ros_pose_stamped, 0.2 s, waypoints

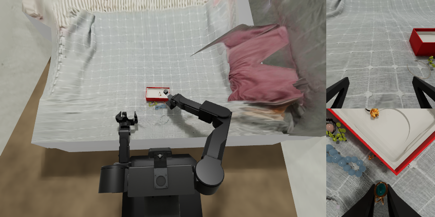R 527 -93 33, 24 20 -95, 65 -76 0, 18. L 450 221 75, 94 -2 -34, -2 -100 0, 99. Camera -1 0 1235, 38 -3 -93, -4 -100 1
right_pose: {position: {x: 0.5270, y: -0.0927, z: 0.0333}, orientation: {x: -0.927, y: -0.342, z: -0.148, w: 0.053}}
right_gripper: {position: 0.0184}
left_pose: {position: {x: 0.4500, y: 0.2214, z: 0.0748}, orientation: {x: 0.817, y: -0.011, z: 0.576, w: 0.005}}
left_gripper: {position: 0.0990}

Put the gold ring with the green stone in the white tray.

right_pose: {position: {x: 0.5362, y: -0.0893, z: 0.0909}, orientation: {x: -0.924, y: -0.351, z: -0.142, w: 0.051}}
right_gripper: {position: 0.0141}
left_pose: {position: {x: 0.4490, y: 0.2231, z: 0.0738}, orientation: {x: 0.818, y: -0.011, z: 0.576, w: 0.006}}
left_gripper: {position: 0.0989}
